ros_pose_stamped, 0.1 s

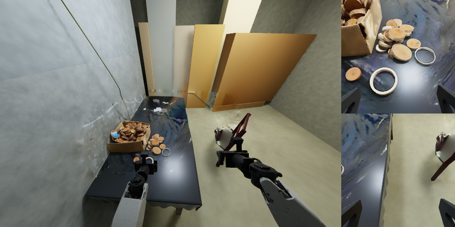R 450 -242 374, 79 0 -61, -1 -100 0, 89. L 490 212 219, 85 0 -52, 0 -100 1, 89. Base. Camera 152 61 854, 81 0 -58, 0 -100 0
right_pose: {position: {x: 0.4499, y: -0.2418, z: 0.3737}, orientation: {x: 0.898, y: -0.003, z: 0.440, w: 0.001}}
right_gripper: {position: 0.0890}
left_pose: {position: {x: 0.4896, y: 0.2122, z: 0.2186}, orientation: {x: 0.873, y: 0.001, z: 0.488, w: 0.003}}
left_gripper: {position: 0.0892}
base: {forward: 0.0000, left: 0.0000, turn_left: 0.000}

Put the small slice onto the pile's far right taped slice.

right_pose: {position: {x: 0.4500, y: -0.2419, z: 0.3738}, orientation: {x: 0.898, y: -0.003, z: 0.440, w: 0.001}}
left_pose: {position: {x: 0.4898, y: 0.2123, z: 0.2187}, orientation: {x: 0.873, y: 0.001, z: 0.488, w: 0.003}}
base: {forward: 0.0079, left: -0.0062, turn_left: -0.001}
